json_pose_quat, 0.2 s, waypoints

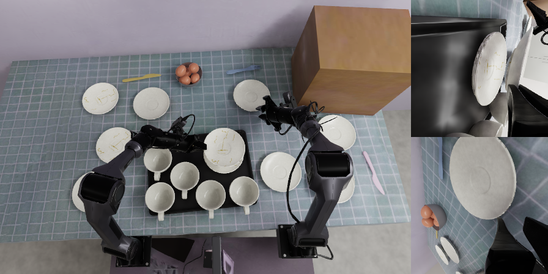R 471 -223 65, 51 41 -75, -67 -36 -65, 28. L 328 14 92, -2 -83 -56, -1 -56 83, 3. Camera -7 5 1033, 37 0 -93, -5 -100 -2
{"right": {"position": [0.471, -0.223, 0.065], "rotation": [0.326, -0.815, 0.462, -0.128], "gripper": 0.028}, "left": {"position": [0.328, 0.014, 0.092], "rotation": [0.471, 0.882, -0.010, -0.006], "gripper": 0.003}}

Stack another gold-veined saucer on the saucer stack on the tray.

{"right": {"position": [0.487, -0.246, 0.058], "rotation": [0.295, -0.808, 0.480, -0.173], "gripper": 0.029}, "left": {"position": [0.327, 0.005, 0.089], "rotation": [0.481, 0.876, -0.031, -0.012], "gripper": 0.000}}
